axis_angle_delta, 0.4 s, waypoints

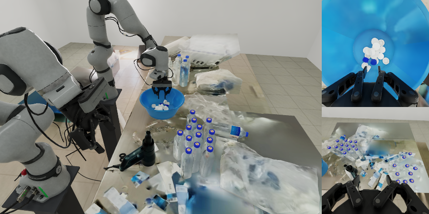R 349 -449 397, 48 -1 -87, -1 -100 1, 90. L 432 289 81, 0 0 -100, -99 -15 0, 41. Camera 552 -826 816, -9 80 -59, 99 11 0

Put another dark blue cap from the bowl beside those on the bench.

left position: -0.4 -0.2 -4.4; rotation: -0.10 0.05 -0.99 2.0; gripper: 4.1
